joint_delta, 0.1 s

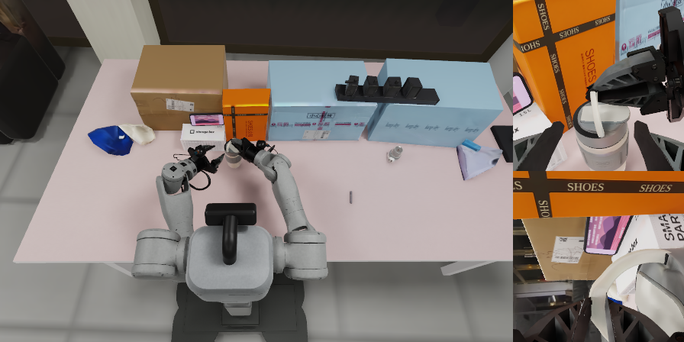R joints -73 -78 71 -86 110 31 -21, 565 31 183, 64 74 -20, -13 -15 -98, 12. L joints 88 -96 -100 -117 34 35 -67, 492 86 218, 72 -57 -39, -65 -76 -9, 60. Camera -189 -46 1276, 48 -2 -88, -1 -100 2

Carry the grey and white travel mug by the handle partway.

R498497498502496498509513 L502500502499502501500501
